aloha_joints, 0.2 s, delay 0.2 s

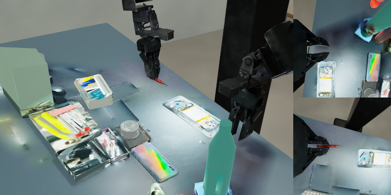R joints -44 -51 119 -111 -10 40 7, 94 -182 18, -5 20 -98, 97 22 0, 10. L joints 37 57 -26 -113 78 19 41, 84 300 44, 13 2 -99, 14 -99 0, 27. Camera 769 901 733, -43 -72 -54, -86 51 1
[0.652, 0.993, -0.458, -1.977, 1.361, 0.335, 0.722, 0.26, -0.770, -0.890, 2.083, -1.944, -0.183, 0.695, 0.115, 0.10]

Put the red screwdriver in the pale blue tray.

[0.652, 0.993, -0.458, -1.977, 1.361, 0.335, 0.722, 0.26, -0.782, -0.847, 2.034, -2.057, -0.242, 0.855, 0.113, 0.00]
